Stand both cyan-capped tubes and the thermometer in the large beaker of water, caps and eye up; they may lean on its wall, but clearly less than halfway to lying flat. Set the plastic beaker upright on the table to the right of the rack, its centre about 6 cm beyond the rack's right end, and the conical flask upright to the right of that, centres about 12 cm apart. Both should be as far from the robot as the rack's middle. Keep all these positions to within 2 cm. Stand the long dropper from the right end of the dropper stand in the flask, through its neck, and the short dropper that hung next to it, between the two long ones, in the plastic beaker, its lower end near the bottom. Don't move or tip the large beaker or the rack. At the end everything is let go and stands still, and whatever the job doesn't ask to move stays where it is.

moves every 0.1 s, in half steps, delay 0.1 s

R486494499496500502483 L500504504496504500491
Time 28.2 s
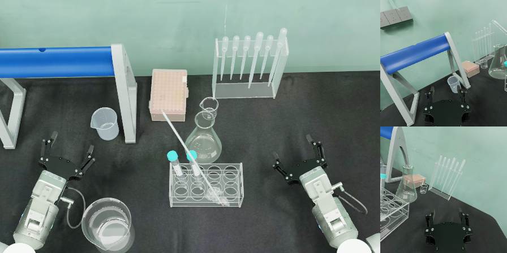C562 R554725354470515594587465534071e595695219 L441718356527508596591530472071e403693218

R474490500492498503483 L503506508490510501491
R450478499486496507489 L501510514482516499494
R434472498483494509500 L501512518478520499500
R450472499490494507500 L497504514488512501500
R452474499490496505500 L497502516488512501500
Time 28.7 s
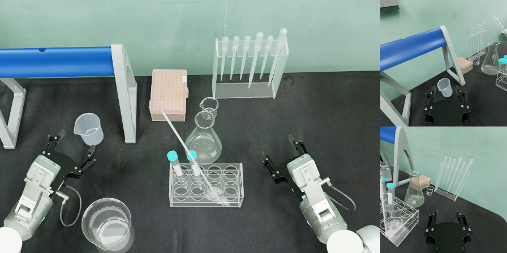C562 R545722354467524591588473539054e594695220 L442721358538520590587525458063e400690223

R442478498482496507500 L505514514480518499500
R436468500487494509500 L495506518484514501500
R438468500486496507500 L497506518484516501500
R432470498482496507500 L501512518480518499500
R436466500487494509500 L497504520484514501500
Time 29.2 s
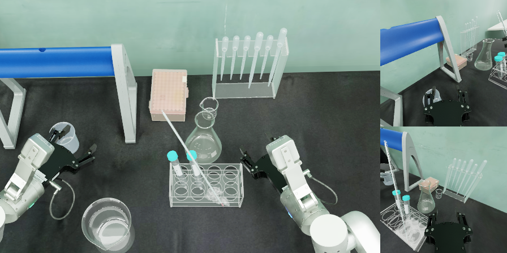C562 R532718353463536586588484545054e590696225 L443724361551534579580516442063e399686231

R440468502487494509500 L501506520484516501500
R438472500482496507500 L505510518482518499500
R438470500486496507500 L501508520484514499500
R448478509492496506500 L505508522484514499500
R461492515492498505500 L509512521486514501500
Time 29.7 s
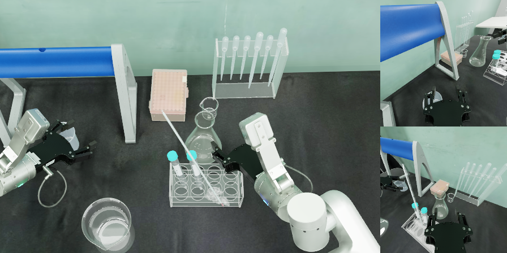C562 R518712353458545579587495549054e583697233 L444727365562545565570506429063e401681243

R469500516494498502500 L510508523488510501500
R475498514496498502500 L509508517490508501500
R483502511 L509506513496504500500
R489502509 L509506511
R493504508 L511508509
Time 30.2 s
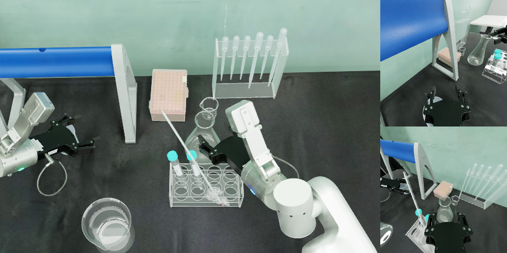C562 R512712356456547577586499550054e578697238 L446729369566550557565500424063e407677254

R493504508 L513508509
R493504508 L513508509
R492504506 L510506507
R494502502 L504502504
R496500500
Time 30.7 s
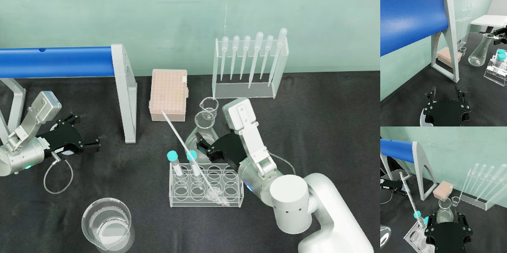C562 R511713358456547576586499550054e577696240 L448731370566550556565500424063e409676256

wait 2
R496500502 L498482498
R496502504 L496466496
R494506506 L473460482500490498508
R495506508 L450466471500480500508
R494504504 L458484471500486500505
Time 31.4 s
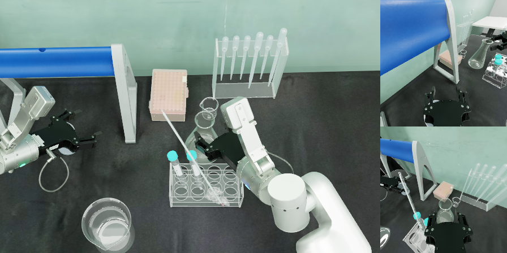C562 R510714359456547576586499550054e577696240 L444725369563550560569500428067e404677251

R494504506 L460490468500486500500
R493506508 L448492465500478500500
R493506508 L441496462498476500500
R495504508 L450514467498478500500
R495506510 L450526473500478500500
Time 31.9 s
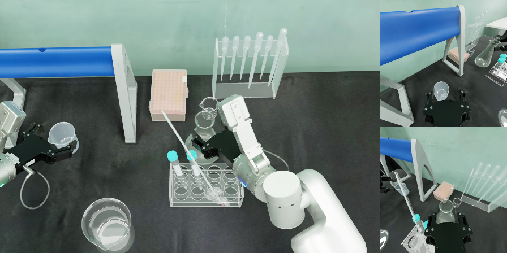C562 R509715361456547576586499550054e575696242 L432723362551550570581500441070e395680237

R495506510 L477546491498486500500
R495504508 L505556512
R495504508 L522546529
R495504508 L522532533
R494504506 L520520529
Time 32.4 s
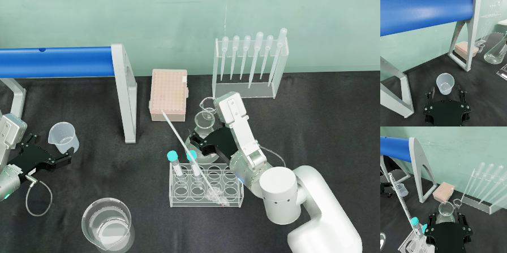C562 R508716363456547576586499550054e574695243 L429733363545551574586500448070e398683236

R496504506 L517516523
R498502502498500500468 L511508513500502500475
R500500500498500500468 L506500506500502500475
R498498500500500500479 L500498500500500500483
R500498502502500500491 L502500500500500500493
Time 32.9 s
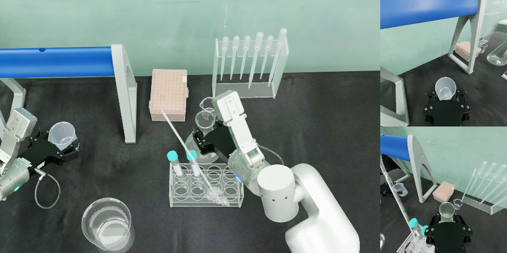C562 R507717363456548576586499551032e573695244 L432736367545550574585500448051e402684241

R500498502500500500491 L502500500500500500493
R500500500500500500491 L500500500500500500494
R500486500 L500488500500500500504
R500472500 L500476500
R502456502 L498456500
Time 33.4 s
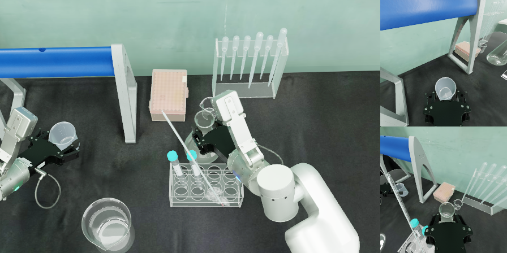C562 R507716363456548576586499551032e573695245 L432734367545551573585500447051e401683240

R504446504 L498448500
R504452506 L498454500
R504462506 L500464500
R504480504 L498482500
R504490502 L498492500
